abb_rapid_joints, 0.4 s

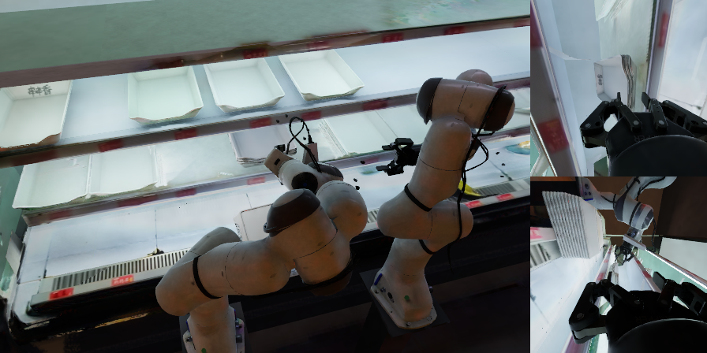R joints -17 9 -33 -138 53 62 -68, 322 -353 304, 9 100 2, 1 -2 100, 88. L joints 40 -49 -97 -133 -139 194 -21, 432 -12 286, 89 -4 -45, -45 1 -89, 51. Camera -560 295 1135, 72 -19 -67, -26 -97 0
T_ROB_R: MoveAbsJ [-16.5,9.2,-33.5,-138.4,52.9,62.1,-67.5], vmax, fine, tool0;
T_ROB_R: g_MoveTo 87.9;
T_ROB_L: MoveAbsJ [40.1,-49.0,-96.9,-133.1,-139.4,193.8,-20.9], vmax, fine, tool0;
T_ROB_L: g_MoveTo 51.2;

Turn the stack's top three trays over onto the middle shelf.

T_ROB_R: g_MoveTo 88.1;
T_ROB_L: MoveAbsJ [33.9,-54.0,-96.5,-137.6,-141.7,193.7,-22.4], vmax, fine, tool0;
T_ROB_L: g_MoveTo 50.7;
